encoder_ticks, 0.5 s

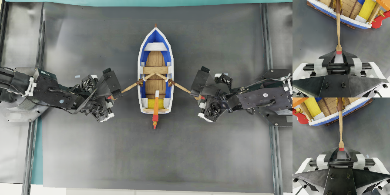R joints 12 -9 54 -27 29 57, -10 -174 46, 16 34 -93, 92 -40 1, 19. L joints -12 -2 49 31 28 -63, -15 146 46, 17 -36 -92, -90 -44 0, 19. Camera -149 -8 816, 18 3 -98, 2 -100 -3
2185,1942,2666,1743,2383,2697,19,1914,2023,2603,2399,2369,1335,19

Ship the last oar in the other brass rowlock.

2175,1952,2730,1552,2273,2853,0,1918,2037,2665,2636,2277,1134,0
